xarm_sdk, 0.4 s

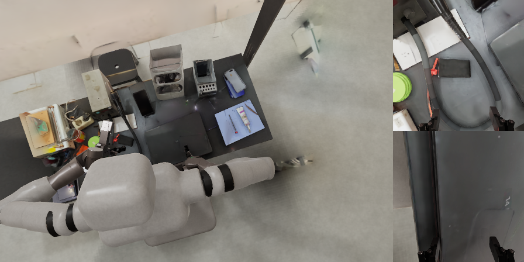R 177 -170 47, 41 2 -91, 91 5 41, 70. L 285 173 190, 31 -14 -94, -42 -91 0, 70. Camera 1 -172 1449, 20 -5 -98, -25 -97 0
right.set_servo_cartesian([177.0, -170.2, 47.0, 155.5, 0.5, 93.2])
right.set_gripper_position(850)
left.set_servo_cartesian([285.4, 173.1, 190.1, -180.0, -19.9, -24.9])
left.set_gripper_position(850)

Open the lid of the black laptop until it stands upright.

right.set_servo_cartesian([194.1, -167.7, 85.1, 149.3, 0.2, 93.4])
